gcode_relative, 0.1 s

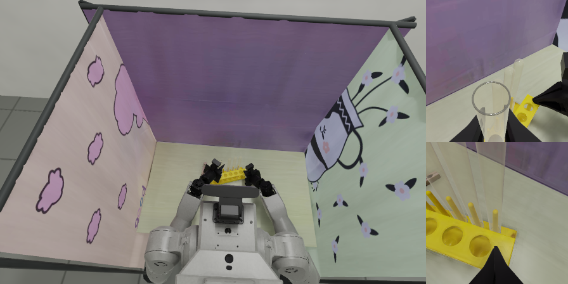R 477 -134 104, 68 47 -57, 57 -82 0, 0. L 453 13 252, 75 -56 -35, -60 -80 0, 18. Camera -85 48 1453, 49 1 -87, 4 -100 1

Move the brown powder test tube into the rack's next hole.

T2 G91 G1 X-0.2 Y0.0 Z-0.7 A0.0 B0.0 C0.0 S8.5
